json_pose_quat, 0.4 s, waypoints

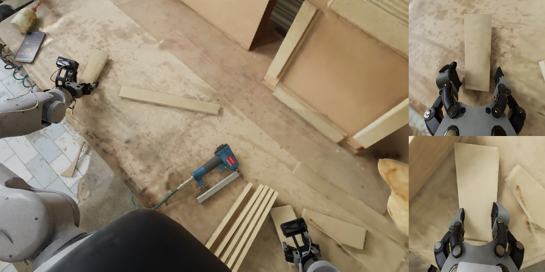R 363 -247 22, 27 33 -90, 84 -53 6, 60. L 306 735 23, 72 40 -57, 43 -90 -9, 77. Camera 205 4 915, 25 22 -94, 66 -75 0
{"right": {"position": [0.363, -0.247, 0.022], "rotation": [0.079, -0.851, -0.478, -0.204], "gripper": 0.060}, "left": {"position": [0.306, 0.735, 0.023], "rotation": [0.142, -0.868, -0.177, -0.442], "gripper": 0.077}}

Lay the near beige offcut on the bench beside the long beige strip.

{"right": {"position": [0.362, -0.246, 0.023], "rotation": [0.079, -0.851, -0.478, -0.205], "gripper": 0.019}, "left": {"gripper": 0.078}}
